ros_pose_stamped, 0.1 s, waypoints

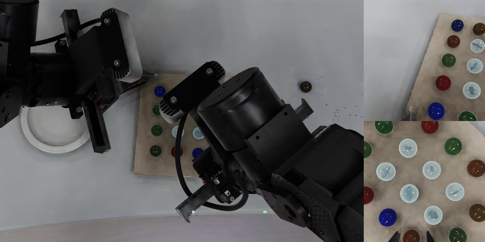R 333 -38 23, 34 26 -91, 62 -79 0, 20. L 430 51 17, 21 -82 -53, -97 -24 -1, 0. Camera 162 6 691, 30 0 -95, -3 -100 -1
right_pose: {position: {x: 0.3329, y: -0.0379, z: 0.0234}, orientation: {x: -0.923, y: -0.318, z: -0.206, w: 0.069}}
right_gripper: {position: 0.0200}
left_pose: {position: {x: 0.4295, y: 0.0505, z: 0.0168}, orientation: {x: 0.686, y: -0.543, z: 0.385, w: 0.294}}
left_gripper: {position: 0.0000}

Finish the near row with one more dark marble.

right_pose: {position: {x: 0.3322, y: -0.0372, z: 0.0236}, orientation: {x: -0.921, y: -0.321, z: -0.207, w: 0.072}}
right_gripper: {position: 0.0213}
left_pose: {position: {x: 0.4296, y: 0.0525, z: 0.0148}, orientation: {x: 0.693, y: -0.544, z: 0.374, w: 0.290}}
